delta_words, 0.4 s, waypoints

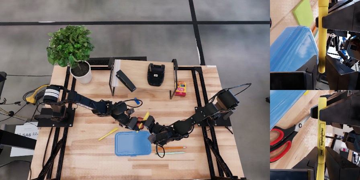R 57 937 229, -77 46 45, -39 -89 23, 8. L 23 939 192, 76 45 -46, 38 -89 -24, 8. Camera 1051, 1 91 42, 100 -1 0

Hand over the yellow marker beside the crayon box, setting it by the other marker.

R right 0 tipaway 0 open 24 L right 0 tipaway 0 close 8
